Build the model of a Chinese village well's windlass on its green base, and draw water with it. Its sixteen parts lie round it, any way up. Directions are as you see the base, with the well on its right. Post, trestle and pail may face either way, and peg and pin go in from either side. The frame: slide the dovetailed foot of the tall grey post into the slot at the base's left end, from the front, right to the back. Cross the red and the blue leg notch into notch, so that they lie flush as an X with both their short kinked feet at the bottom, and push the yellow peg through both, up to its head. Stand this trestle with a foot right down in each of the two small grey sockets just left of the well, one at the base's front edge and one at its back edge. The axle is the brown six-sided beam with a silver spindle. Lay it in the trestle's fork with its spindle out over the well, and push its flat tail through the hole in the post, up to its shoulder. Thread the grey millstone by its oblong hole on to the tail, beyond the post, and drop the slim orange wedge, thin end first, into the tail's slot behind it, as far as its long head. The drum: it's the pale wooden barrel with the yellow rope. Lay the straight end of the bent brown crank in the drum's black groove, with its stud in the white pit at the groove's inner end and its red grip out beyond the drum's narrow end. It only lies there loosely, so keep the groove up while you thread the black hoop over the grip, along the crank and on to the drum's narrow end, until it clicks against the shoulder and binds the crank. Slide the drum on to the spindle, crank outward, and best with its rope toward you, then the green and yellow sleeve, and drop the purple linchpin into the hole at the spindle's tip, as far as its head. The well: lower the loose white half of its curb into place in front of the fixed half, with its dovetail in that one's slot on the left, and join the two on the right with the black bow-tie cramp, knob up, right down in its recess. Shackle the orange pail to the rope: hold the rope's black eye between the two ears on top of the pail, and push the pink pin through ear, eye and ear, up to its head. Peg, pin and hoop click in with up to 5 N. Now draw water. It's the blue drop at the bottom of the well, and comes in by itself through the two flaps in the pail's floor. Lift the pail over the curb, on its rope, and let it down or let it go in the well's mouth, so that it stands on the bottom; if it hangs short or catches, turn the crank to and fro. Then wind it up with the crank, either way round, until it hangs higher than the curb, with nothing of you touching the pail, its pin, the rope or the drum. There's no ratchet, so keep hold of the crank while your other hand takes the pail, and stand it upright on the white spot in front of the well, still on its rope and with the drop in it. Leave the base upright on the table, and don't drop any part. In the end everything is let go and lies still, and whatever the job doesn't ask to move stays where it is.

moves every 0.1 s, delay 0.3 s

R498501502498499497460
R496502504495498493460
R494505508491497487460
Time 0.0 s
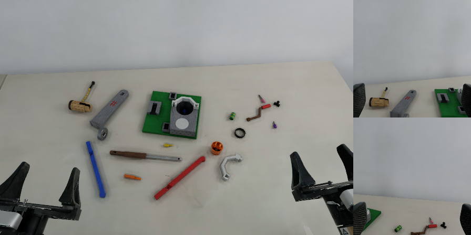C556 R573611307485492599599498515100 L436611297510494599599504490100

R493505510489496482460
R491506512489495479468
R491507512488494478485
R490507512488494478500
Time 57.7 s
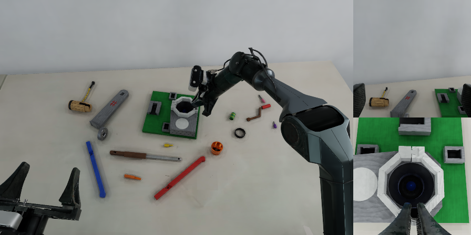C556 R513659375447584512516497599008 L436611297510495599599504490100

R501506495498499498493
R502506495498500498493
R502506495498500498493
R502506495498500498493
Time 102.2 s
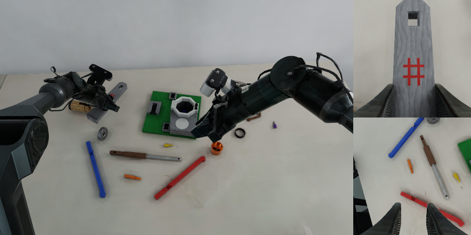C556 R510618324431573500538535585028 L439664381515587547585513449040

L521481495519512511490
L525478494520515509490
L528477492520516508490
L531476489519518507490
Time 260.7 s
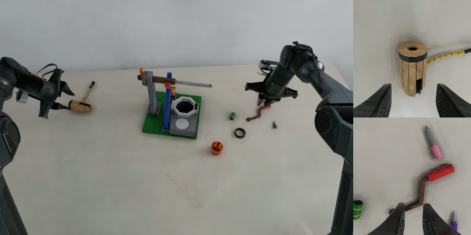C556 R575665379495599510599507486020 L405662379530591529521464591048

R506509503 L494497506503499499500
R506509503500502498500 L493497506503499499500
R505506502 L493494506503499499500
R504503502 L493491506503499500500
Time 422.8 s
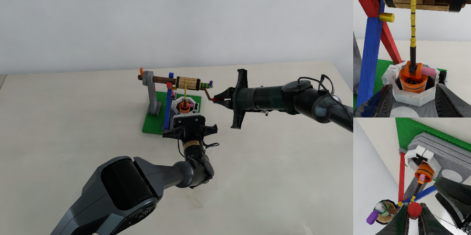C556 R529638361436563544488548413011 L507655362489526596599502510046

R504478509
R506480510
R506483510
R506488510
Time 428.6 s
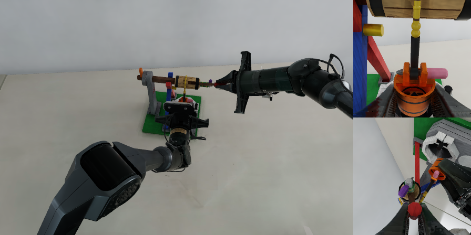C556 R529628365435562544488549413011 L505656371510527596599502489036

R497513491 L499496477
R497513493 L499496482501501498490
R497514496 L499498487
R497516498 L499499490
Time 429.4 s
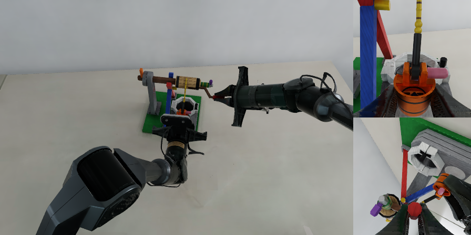C556 R529638362435562544488549414011 L504659361511529595599502487036

R500514509 L501505496
R499509510 L501504496
R498505507 L501501497
R498503506 L501500497
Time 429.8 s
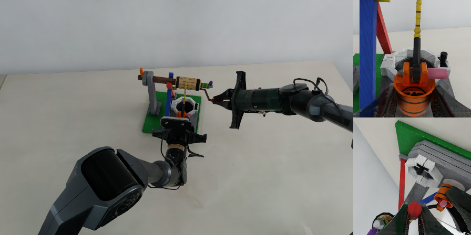C556 R529644364436562545487549414011 L504661360512529595599502487036

R498503505 L501499497
R498503506 L501499497
R497502503500497500490 L502499497
R497501502500497500490 L502500497
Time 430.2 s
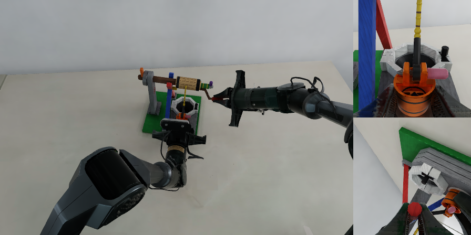C556 R530646368436562546486549414011 L504662360511529595599502487036

R497500502500497501490 L502500497
R497500502500497501490 L501500497
R496500500500497501490 L501500497
R496500497499497501490 L501500497
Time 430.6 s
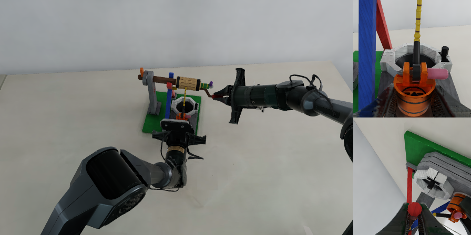C556 R530647371437562546487550414011 L504662360511528595599502488036

R495500496499497501490 L501500498
R495500496 L501500498
R495500496
R496500496
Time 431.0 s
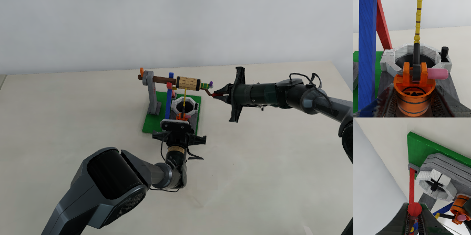C556 R530647372436562546487550414011 L504662360511528595599502488036

R497500497
R498500498
R498500498
hold
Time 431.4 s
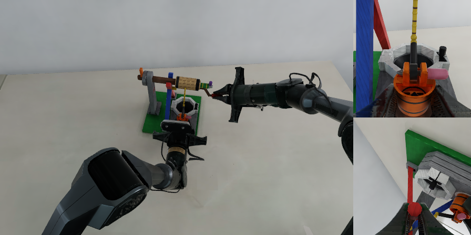C556 R530647371435562545487549414011 L504662359512527595599502487036

hold
hold
R500500499500500500517 L500500500499500499514
R500500500500500500517 L500500500499500499514
R500500500500500499512 L500500500500500500510
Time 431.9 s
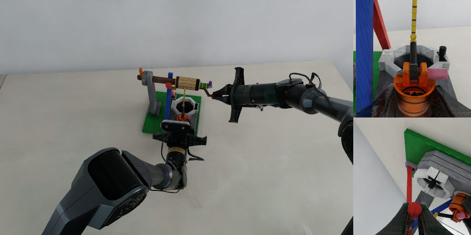C556 R530647371435562544488549414011 L504662359512527595599502487036

hold
hold
hold
hold
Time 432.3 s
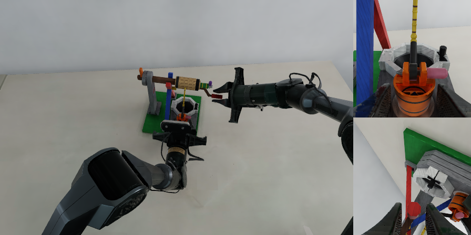C556 R530647371435562544489549414027 L504663359512527595599501487049

R507494497 L499498492
R513489493 L497496485
R517484488 L496493478
R521482484 L495490475
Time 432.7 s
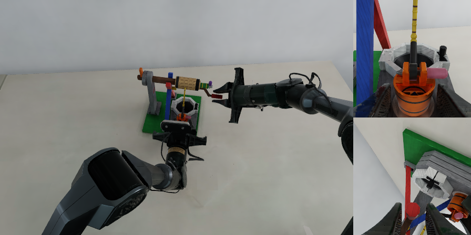C556 R530647371435562543489549413027 L504663359512528595599502487049

R524479480 L494488475
R526477478 L493487475
R520481482 L494489482
R515485485 L494487482
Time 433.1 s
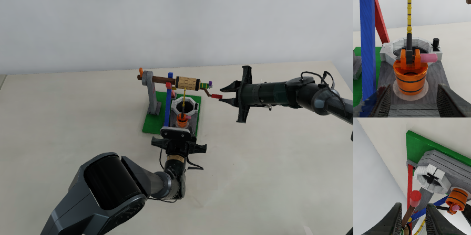C556 R535642368436562545488550414027 L504662352513528595599503485049

R512489486 L494487481
R511490487 L494487481
R510491489 L494488483
R506494492 L495491489
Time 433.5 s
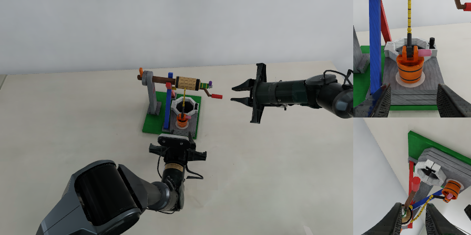C556 R542636364435562545488550414027 L503658345513528595599503485049

R503497494 L496493491
R501499495 L496493493
R501499496 L496493492
R501499497 L496493492
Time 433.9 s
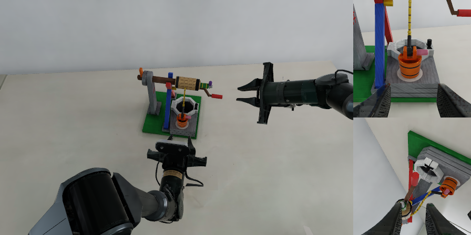C556 R545633361435562545488550414027 L502655339513527595599502486049

R501499497 L496494492
R500499497 L496494493
L496495495
L497496497
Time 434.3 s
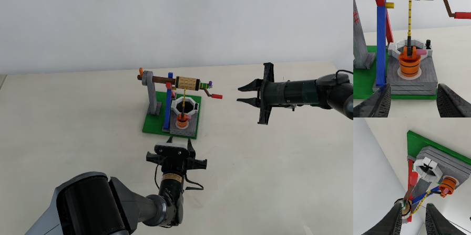C556 R545633361435562544488549414027 L502654337513527595599501486049

L497497499
L497497500
L497498500
L498497500
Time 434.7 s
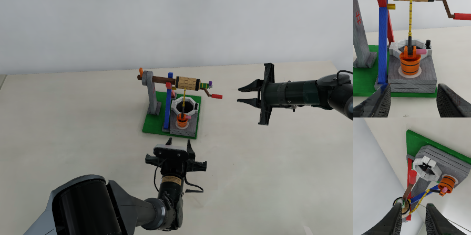C556 R545633360435562544488549414027 L502653335513527595599501486049

L498498500
hold
hold
hold
hold
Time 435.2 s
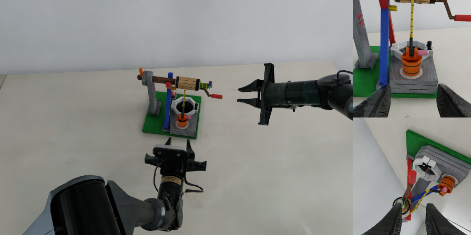C556 R545633360435562544488549414027 L501652335512527596599501487049

hold
hold
hold
hold
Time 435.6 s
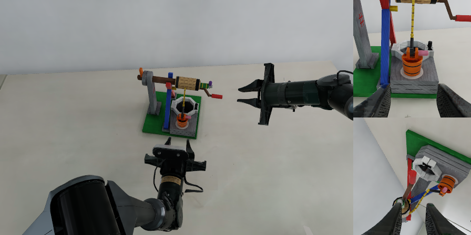C556 R545633360435562544488549414027 L501652335512527596599501487049

hold
hold
hold
hold
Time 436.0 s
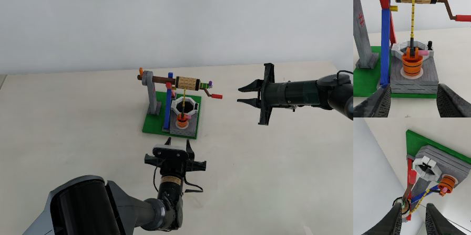C556 R545633360435562544488549414027 L501652335512527596599501487049

hold
hold
hold
hold
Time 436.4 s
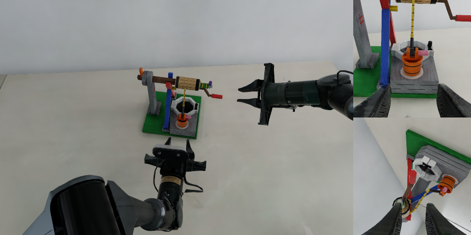C556 R545633360435562544488549414027 L501652335512527596599501487049

done
